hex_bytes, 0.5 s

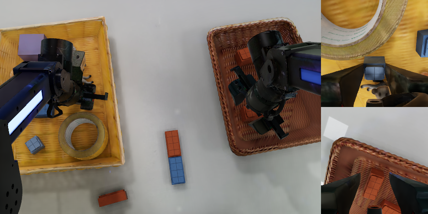R 188 709 174, -9 99 -8, -49 2 87, 47. L -203 777 229, 2 99 15, -99 0 13, 31. Camera 802, 0 97 26, 100 0 0

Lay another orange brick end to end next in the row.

69F7E98147AE7DCA6A704800800800800800800FFF
